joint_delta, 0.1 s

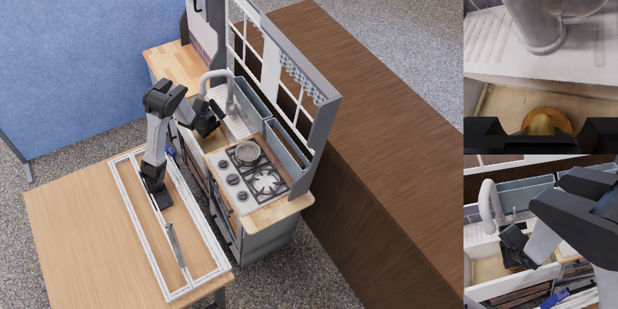R joints 33 113 39 25 3 27, 310 215 -82, 57 31 -76, 16 -95 -26, 41. Camera -66 -733 1209, 27 50 -83, 88 -47 0

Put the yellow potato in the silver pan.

R497503501498497491495
